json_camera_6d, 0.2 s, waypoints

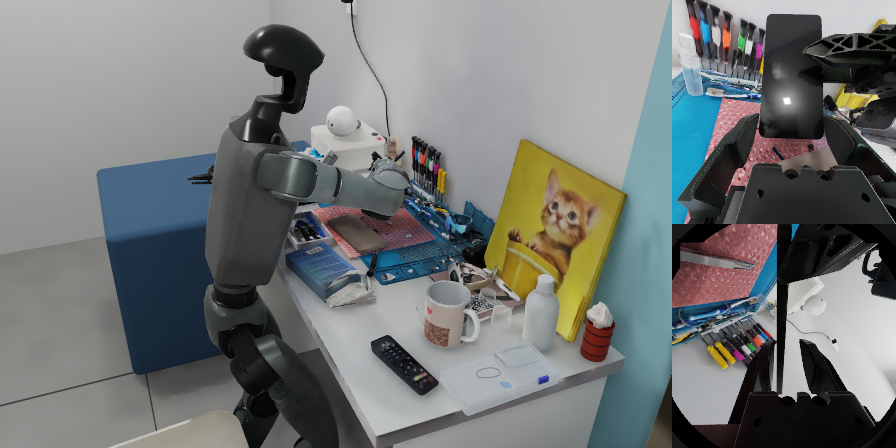R 109 -131 1476, -2 -15 99, -72 -68 -12, 27. L 60 -84 1501, 99 9 6, 5 14 -99, 71. Camera 739, 0 -87 -49
{"right": {"position": [0.109, -0.131, 1.476], "rotation": [-0.688, 0.719, 0.093, -0.725, -0.678, -0.120], "gripper": 0.027}, "left": {"position": [0.060, -0.084, 1.501], "rotation": [0.101, -0.986, -0.136, 0.048, 0.141, -0.989], "gripper": 0.071}}

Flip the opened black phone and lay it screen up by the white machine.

{"right": {"position": [0.110, -0.130, 1.475], "rotation": [-0.687, 0.721, 0.088, -0.726, -0.678, -0.114], "gripper": 0.028}, "left": {"position": [0.060, -0.086, 1.498], "rotation": [0.086, -0.987, -0.135, 0.030, 0.138, -0.990], "gripper": 0.053}}
